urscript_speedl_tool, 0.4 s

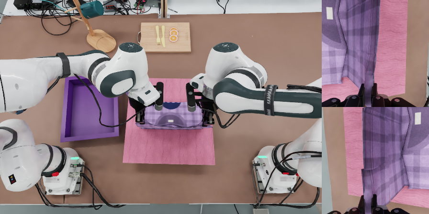R 175 779 218, -2 92 -39, 1 39 92, 12. L -89 789 233, 1 93 -37, -2 -37 -93, 12. Camera 1038, -1 94 35, 100 1 0

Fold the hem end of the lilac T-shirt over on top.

speedl(in_tool([0.001, 0.129, -0.055, 0.32, -0.02, -0.03]), a=5) # right
rq_move(254) # right
speedl(in_tool([-0.001, -0.127, -0.053, -0.32, 0.01, -0.02]), a=5) # left
rq_move(255) # left
